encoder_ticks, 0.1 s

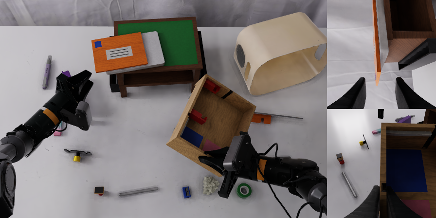R joints -2 88 -32 -87 -55 50, 273 -88 160, 32 85 -41, 92 -39 -9, 6. L joints 5 112 -50 49 -60 62, 476 217 167, 83 -54 -13, -13 4 -99, 32. Camera -9 8 972, 45 1 -89, 2 -100 0
2030,3052,1679,1063,1420,2622,6,2110,3321,1484,2600,1360,2758,32

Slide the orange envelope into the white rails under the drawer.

2028,3050,1677,1063,1419,2622,0,2107,3322,1482,2598,1363,2757,32
